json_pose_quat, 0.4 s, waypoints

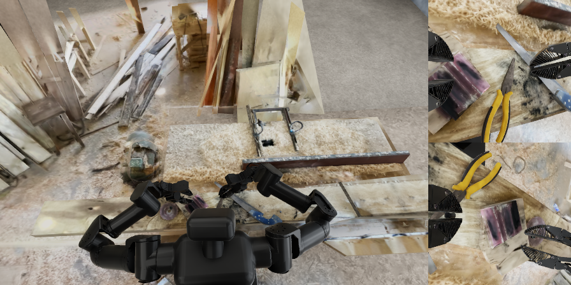R 342 -54 96, -14 65 -75, 94 31 10, 7. L 340 118 96, 9 -53 -84, -99 1 -12, 24. Camera -144 -16 1317, 56 -1 -83, -6 -100 -3
{"right": {"position": [0.342, -0.054, 0.096], "rotation": [0.257, -0.533, -0.768, -0.244], "gripper": 0.007}, "left": {"position": [0.340, 0.118, 0.096], "rotation": [0.158, 0.662, -0.694, 0.234], "gripper": 0.024}}

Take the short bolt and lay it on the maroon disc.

{"right": {"position": [0.344, -0.026, 0.104], "rotation": [0.235, -0.588, -0.717, -0.292], "gripper": 0.000}, "left": {"position": [0.347, 0.063, 0.091], "rotation": [0.193, 0.639, -0.685, 0.293]}}
